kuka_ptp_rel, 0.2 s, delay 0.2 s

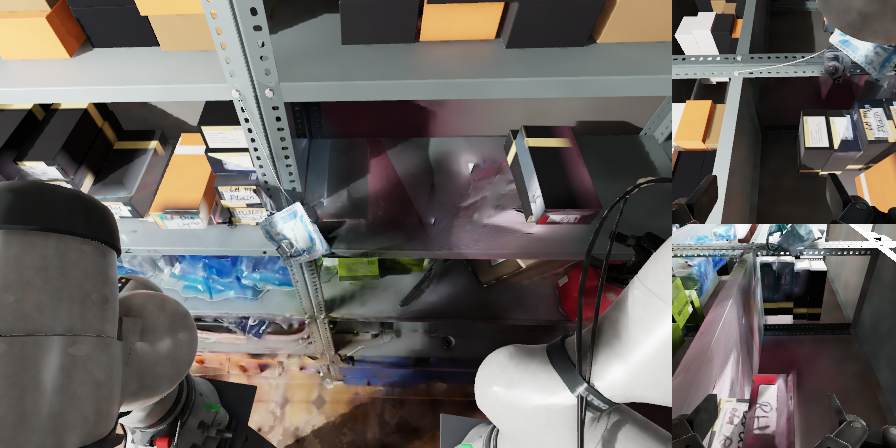R joints -30 35 -31 -123 68 63 105, 388 -483 94, 44 90 0, 0 -1 100, 89. L joints 83 -41 26 -164 -48 61 -141, 176 426 339, 82 -57 1, 1 0 -100, 88. Camera -114 -64 796, 57 13 -81, 15 -99 -5

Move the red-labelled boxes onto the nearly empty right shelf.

R: PTP_REL {A1 -0.10, A2 -0.13, A3 -0.10, A4 -0.18, A5 -0.27, A6 -0.04, A7 -0.15}
L: GRIP(89.0)
